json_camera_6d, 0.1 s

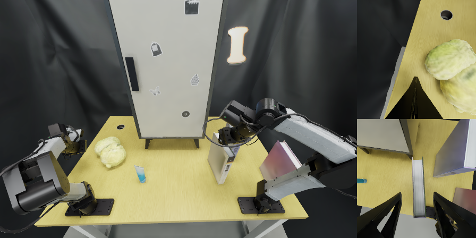R 215 92 600, -12 39 91, 98 -9 17, 64. L -544 169 768, -16 28 95, 97 -14 20, 0. Camera 723, 0 -79 -61
{"right": {"position": [0.215, 0.092, 0.600], "rotation": [-0.153, -0.915, 0.373, 0.980, -0.093, 0.174], "gripper": 0.064}, "left": {"position": [-0.544, 0.169, 0.768], "rotation": [-0.188, -0.950, 0.247, 0.970, -0.140, 0.200], "gripper": 0.000}}

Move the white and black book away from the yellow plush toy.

{"right": {"position": [0.219, 0.099, 0.598], "rotation": [-0.176, -0.913, 0.368, 0.980, -0.126, 0.157], "gripper": 0.063}, "left": {"position": [-0.544, 0.173, 0.769], "rotation": [-0.186, -0.955, 0.229, 0.970, -0.142, 0.196], "gripper": 0.000}}
